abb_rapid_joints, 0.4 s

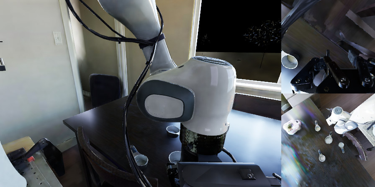R joints -23 27 -20 -136 29 160 -106, 342 -361 109, 1 -1 -100, -61 79 -1, 51. Camera 69 -423 478, 71 62 -33, 65 -76 -1
MoveAbsJ [-22.5,26.9,-19.9,-135.7,28.9,160.2,-105.6], vmax, fine, tool0;
g_MoveTo 50.7;

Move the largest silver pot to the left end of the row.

MoveAbsJ [-14.2,25.9,-22.2,-133.1,24.5,155.7,-93.9], vmax, fine, tool0;
g_MoveTo 51.0;
